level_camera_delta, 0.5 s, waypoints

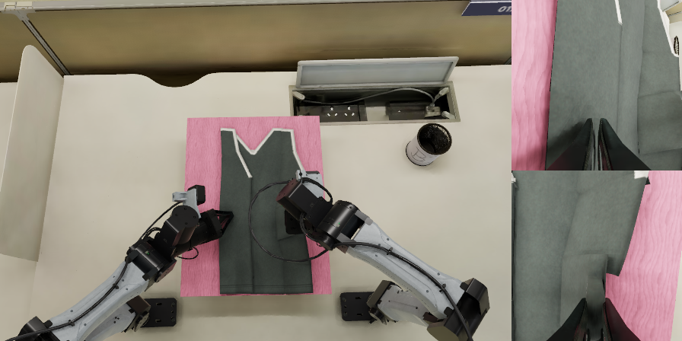R 101 945 206, -17 93 32, 98 15 10, 12. L -70 993 209, 65 58 49, 64 -76 6, 6. Camera 1126, 0 95 31, 100 0 0

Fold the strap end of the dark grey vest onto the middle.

R420470510512504464488 L498504496499502499499
